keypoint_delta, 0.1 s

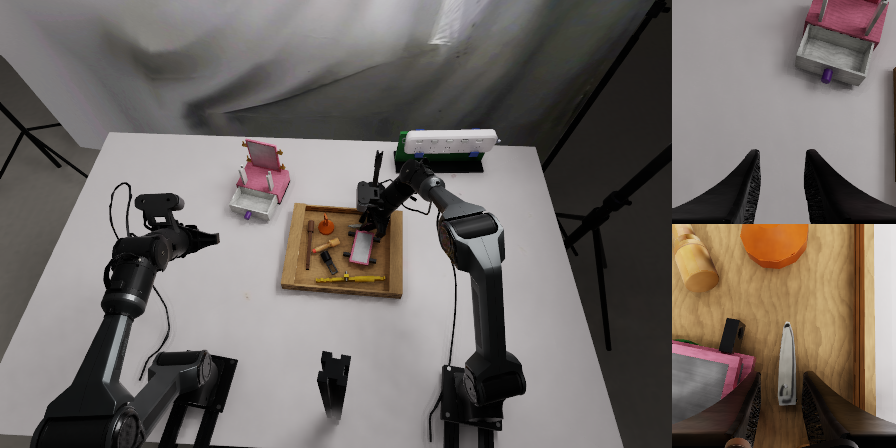R 79 907 534, -50 86 -10, 3 14 99, 24. L -312 704 390, -3 78 62, 100 0 5, 25. Camera 930, 0 86 51, 100 0 0

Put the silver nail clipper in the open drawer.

R499500501500501498500501507 L500500500495500500504500500
